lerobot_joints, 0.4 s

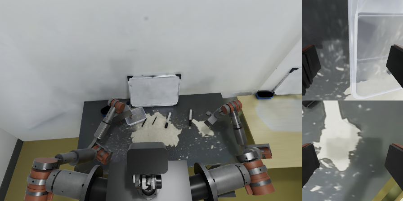R joints -80 53 103 -120 40 116 -20, 450 -453 130, 27 -1 -96, 62 -76 18, 72. L joints -117 -105 107 -84 -3 103 -56, 511 170 55, 7 -20 -98, 36 -91 21, 72. Camera -132 -4 1270, 56 -2 -83, -3 -100 0
{"right_j1.pos": -80.2, "right_j2.pos": 52.9, "right_j3.pos": 103.0, "right_j4.pos": -119.9, "right_j5.pos": 39.6, "right_j6.pos": 115.7, "right_j7.pos": -20.5, "right_grip.pos": 100, "left_j1.pos": -116.7, "left_j2.pos": -105.2, "left_j3.pos": 106.7, "left_j4.pos": -84.0, "left_j5.pos": -3.4, "left_j6.pos": 103.2, "left_j7.pos": -56.2, "left_grip.pos": 100}

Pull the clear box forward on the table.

{"right_j1.pos": -80.5, "right_j2.pos": 53.1, "right_j3.pos": 102.8, "right_j4.pos": -120.2, "right_j5.pos": 39.3, "right_j6.pos": 115.4, "right_j7.pos": -20.3, "right_grip.pos": 100, "left_j1.pos": -116.7, "left_j2.pos": -105.1, "left_j3.pos": 106.7, "left_j4.pos": -83.9, "left_j5.pos": -3.5, "left_j6.pos": 103.0, "left_j7.pos": -56.1, "left_grip.pos": 42}
